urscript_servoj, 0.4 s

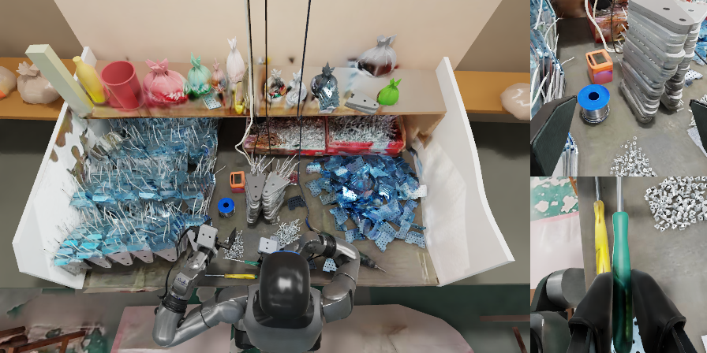R joints -63 -32 44 -31 99 71 -19, 140 75 70, -12 75 -65, 96 -9 -28, 13. L joints 38 63 71 -53 -102 42 7, 224 195 199, 89 -31 -33, -32 -95 2, 82. Camera -107 45 1157, 47 2 -88, 4 -100 0
servoj([-1.0976, -0.5530, 0.7704, -0.5428, 1.7335, 1.2373, -0.3377]) # right
rq_move(215) # right
servoj([0.6628, 1.1023, 1.2463, -0.9288, -1.7819, 0.7312, 0.1303]) # left
rq_move(0) # left

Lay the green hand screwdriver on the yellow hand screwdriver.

servoj([-1.1891, -0.4246, 0.8559, -0.4251, 1.7246, 1.2440, -0.4081]) # right
rq_move(255) # right
